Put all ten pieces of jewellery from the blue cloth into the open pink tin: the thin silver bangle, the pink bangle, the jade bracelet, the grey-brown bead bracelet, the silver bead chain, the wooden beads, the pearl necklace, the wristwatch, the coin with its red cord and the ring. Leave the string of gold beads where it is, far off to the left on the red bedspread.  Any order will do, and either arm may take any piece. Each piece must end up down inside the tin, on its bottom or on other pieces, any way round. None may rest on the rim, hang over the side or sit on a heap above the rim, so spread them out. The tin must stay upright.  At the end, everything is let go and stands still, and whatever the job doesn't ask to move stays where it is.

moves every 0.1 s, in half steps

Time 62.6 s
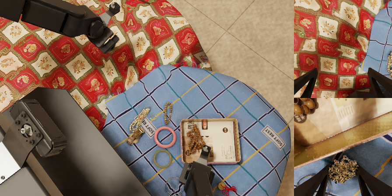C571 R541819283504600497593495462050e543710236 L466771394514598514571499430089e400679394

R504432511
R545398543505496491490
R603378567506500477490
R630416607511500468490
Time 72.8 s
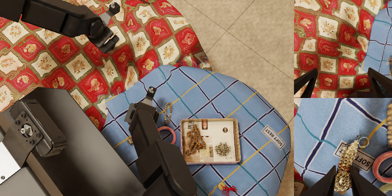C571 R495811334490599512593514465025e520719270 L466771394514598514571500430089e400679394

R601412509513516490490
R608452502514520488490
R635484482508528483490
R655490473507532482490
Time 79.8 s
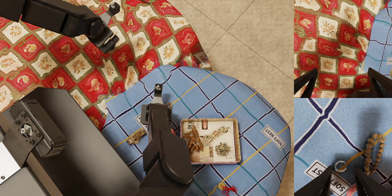C571 R508819340496598519599506490039e518715277 L466771394514598514571500430089e400679394

R495506503
R492504504
R492504504
R492502504
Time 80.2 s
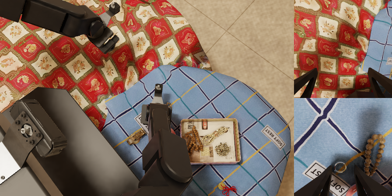C571 R508819340496598519599506491039e517715278 L466771394514598514571500430089e400679394

R492502504
R490504502
R490502502
R490502502
R490502502
R490502502
R490502502
R490502502
R492502501
R492502501
R492502501
R490502502499500502461
R492502501499500502461
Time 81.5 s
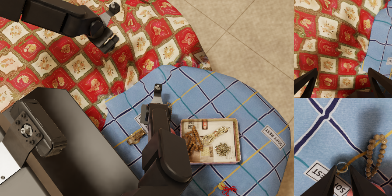C571 R508819340495598519599506491023e517715278 L466771394514598514571500430089e400679394

R496500502498502499476
R497500500500500500481
R493500502499500502481
R494500501499500502481
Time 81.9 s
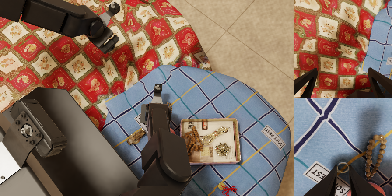C571 R508819340496598518599506490021e517715278 L466771394514598514571500430089e400679394

hold
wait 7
R515470491498500499490
R533438481497500497490
R566396466498498496490
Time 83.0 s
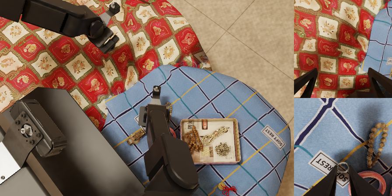C571 R509815334496599513599505489021e523714273 L466771394514598514571500430089e400679394

R605364461498500490490
R617384456498496490490
R611424448498496490490
R616480432492500488490
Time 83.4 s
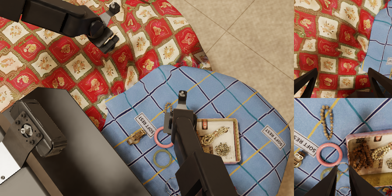C571 R529799322502600508599499489021e541704259 L466771394514598514571500430089e400679394

R627510425488500486490
R633530427487502484490
R632536431488506483490
R604536453491506485490
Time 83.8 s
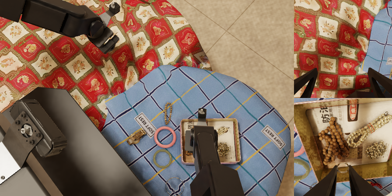C571 R548807308508600500599492491021e544703255 L466771394514598514571500430089e400679394

R576538469493504489490
R544538487496504492490
R512540502
R492538504
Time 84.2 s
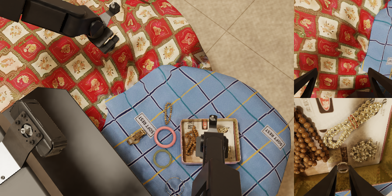C571 R555814306511599498599488489021e541705259 L466771394514598514571500430089e400679394

R500530500
R512518497
R515512497
R506506499
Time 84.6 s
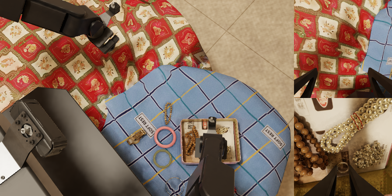C571 R556818305512599498599488489021e538707262 L466771394514598514571500430089e400679394

R499504502
R497502503
R499500504
R499500504500498500514
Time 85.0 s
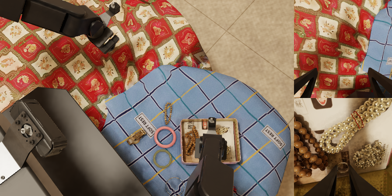C571 R556818305512599498599488489021e537708262 L466771394514598514571500430089e400679394

R498498506500498500511
R499498504500500500510
R500498503
hold
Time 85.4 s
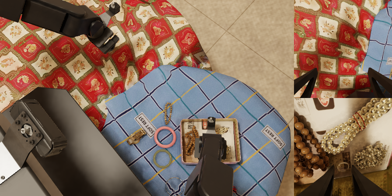C571 R556819305512599498599488489030e538707262 L466771394514598514571500430089e400679394

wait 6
R500468503
R502438504
R471400520509502505500
R461372533512510504500
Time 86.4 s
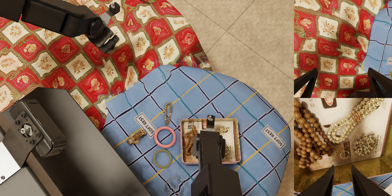C571 R553808304513599495598486485030e543704256 L466771394514598514571500430089e400679394

R403400553517508511500
R365438566518508512500
R345474565517510517500
R338498555515512520500
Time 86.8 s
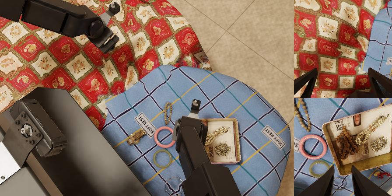C571 R533796316509599505596493473030e544704253 L466771394514598514571500430089e400679394

R357538541510514516500
R379564539510514513500
R414576524505512509500
R449574506501510506500
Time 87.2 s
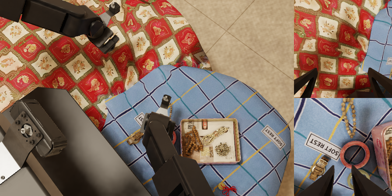C571 R510805324502599513595502468030e532715259 L466771394514598514571500430089e400679394

R489546494499508502500
R509520489496508499500
R509506492
R506504492
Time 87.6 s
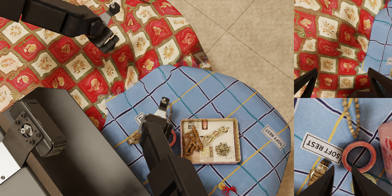C571 R509810324502599512594502465030e528718260 L466771394514598514571500430089e400679394

R505504494
R505504494
R505504494
R502502494
R500502497
hold
R498510499
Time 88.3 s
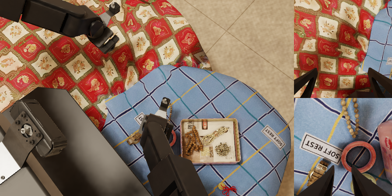C571 R509811324502599512593502464030e528718261 L466771394514598514571500430089e400679394

R500518500
R501532498
R496536505
R495534506
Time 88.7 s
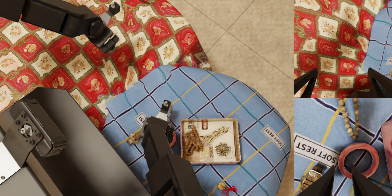C571 R510816324502599512593502464030e525719262 L466771394514598514571500430089e400679394

R496528505
R500518503
R497510503
R496502505
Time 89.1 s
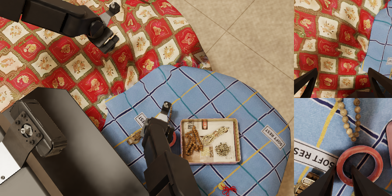C571 R511820324502599511593502464030e523720263 L466771394514598514571500430089e400679394

R493500505
R493500505
R493500505
R493500505
R493500505502498501470
R493500505502498501470
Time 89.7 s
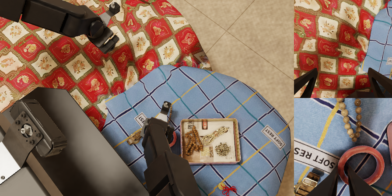C571 R510820324502599511593502464017e523720263 L466771394514598514571500430089e400679394

R495500503502500501484
R495500503500500500489
R496500502500500500489
R495500503500498500489
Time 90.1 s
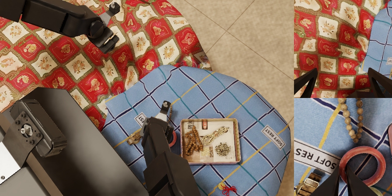C571 R510820324502599512593502464012e523720264 L466771394514598514571500430089e400679394

hold
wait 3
R503464500
R507428498
R513402506506496502490
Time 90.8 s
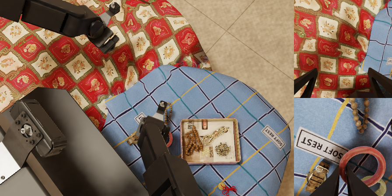C571 R506816322500600509593503463012e524720262 L466771394514598514571500430089e400679394

R540396511507496498490
R576428507507498495490
R598464499507498495490
R640490479501504493490
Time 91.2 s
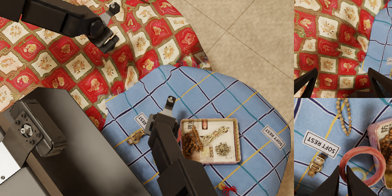C571 R515804322498599512594506468012e535713257 L466771394514598514571500430089e400679394

R676498469498506490490
R697502468499508489490
R697504468499510489490
R671510473498510490490
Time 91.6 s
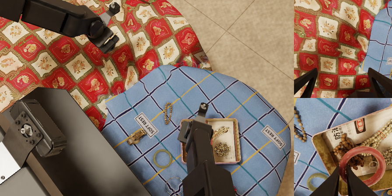C571 R543807317499599511595504468012e541707254 L466771394514598514571500430089e400679394

R648512478498510490490
R605514487498510490490
R560512502501508493490
R527510511
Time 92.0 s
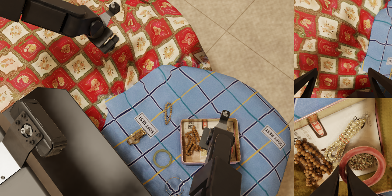C571 R558812313503599510594501465012e540706259 L466771394514598514571500430089e400679394

R518512507
R518510499
R517508495
R511508496
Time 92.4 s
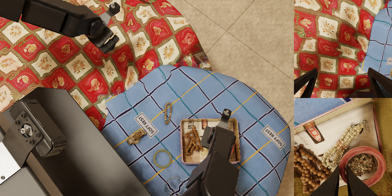C571 R560814314504599511593500464012e537707263 L466771394514598514571500430089e400679394

R507506498
R503504497
R504502495
R504502495
